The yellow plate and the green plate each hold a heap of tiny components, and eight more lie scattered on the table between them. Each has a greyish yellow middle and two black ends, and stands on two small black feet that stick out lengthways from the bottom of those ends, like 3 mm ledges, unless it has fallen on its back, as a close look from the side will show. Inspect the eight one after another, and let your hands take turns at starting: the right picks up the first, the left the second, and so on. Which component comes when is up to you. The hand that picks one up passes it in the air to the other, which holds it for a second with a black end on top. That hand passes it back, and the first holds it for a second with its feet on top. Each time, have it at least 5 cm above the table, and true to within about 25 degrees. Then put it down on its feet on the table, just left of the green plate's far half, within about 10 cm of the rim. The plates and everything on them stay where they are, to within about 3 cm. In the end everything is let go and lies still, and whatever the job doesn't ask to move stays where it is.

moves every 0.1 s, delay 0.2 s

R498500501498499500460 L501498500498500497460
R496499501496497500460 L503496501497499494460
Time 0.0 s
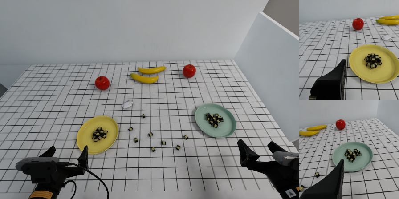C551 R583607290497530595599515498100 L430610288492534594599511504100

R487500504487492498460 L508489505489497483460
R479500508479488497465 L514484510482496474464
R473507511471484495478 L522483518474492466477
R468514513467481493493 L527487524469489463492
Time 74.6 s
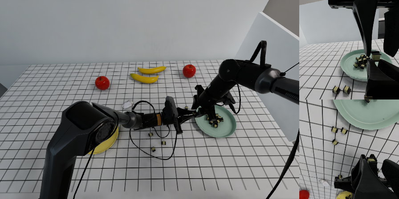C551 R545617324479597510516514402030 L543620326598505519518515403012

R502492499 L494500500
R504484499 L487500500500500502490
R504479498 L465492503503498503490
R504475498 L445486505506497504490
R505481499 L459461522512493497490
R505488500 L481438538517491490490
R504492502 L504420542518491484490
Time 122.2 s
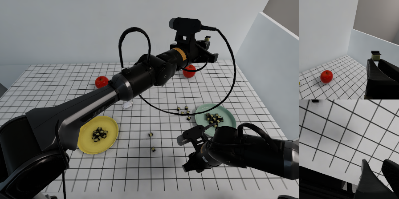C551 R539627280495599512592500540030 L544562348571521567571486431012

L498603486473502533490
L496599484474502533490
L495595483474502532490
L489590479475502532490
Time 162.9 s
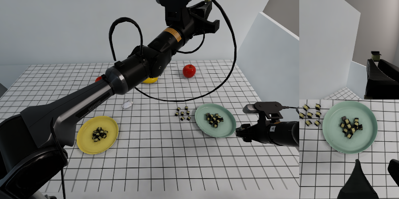C551 R583613302498588548600501502052 L539538352569486571570485430012

L497595487474502529490
L496594485474502530490
L495596484473502530490
L495600484472502532490
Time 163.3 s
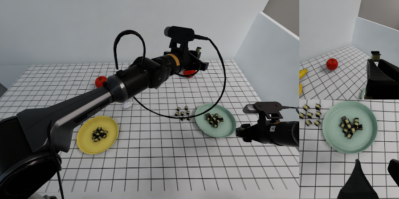C551 R583613302498588548600501502052 L538571348567533567573488433012

L493598483473502532490
L491594482473502533490
L486588479474502533490
L481585475474502533490
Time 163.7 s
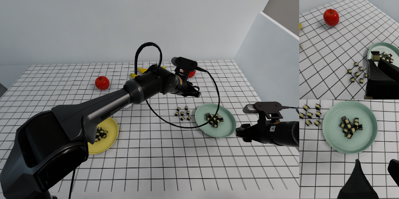C551 R583613302498588548600501502052 L536610339543580541575493434012

L479575476478502529490
L479566479482501524490
L487549489490501514490
L495536498497501506490
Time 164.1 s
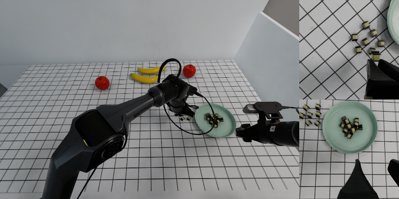C551 R583613302498588548600501502052 L529637330514598515575499434012

L500519504
L502510506
L503505507503500499490
L502505506
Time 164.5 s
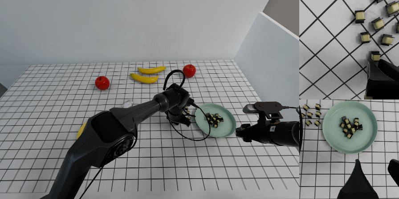C551 R583613302498588548600501502052 L528643329511599512575500434012

L502505506
L502505506
L502505506
L502505506
L502505505
L501505504
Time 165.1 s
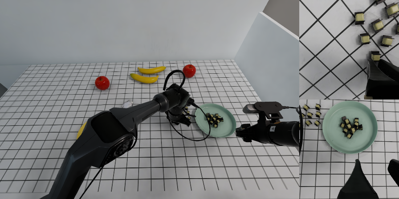C551 R583613302498588548600501502052 L528643329511599513575500433012

L500505503
L500504503
L499504502
L499504501
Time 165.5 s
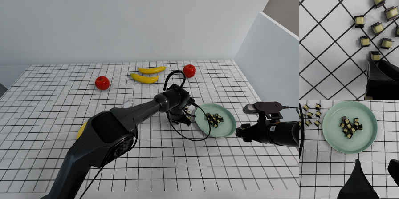C551 R583613302498588548600501502052 L528643330512598514574501433012

L499504501
L499503500
L499503500
L498503500
L499503500
L498503500
L498503500
L498503500
L498503499499500501514
L498503500499500501513
L498503500499500501509
L498502499
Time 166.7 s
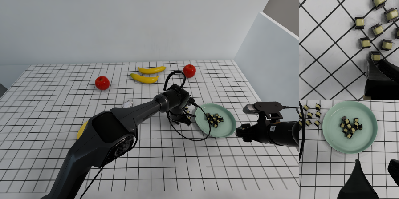C551 R583613302498588548600501502052 L529643330512598515574501433023

L498502498
L498502498
L498496498
L498491498
L484473497498498502500
L470454496498496503500
L445446489496493504529
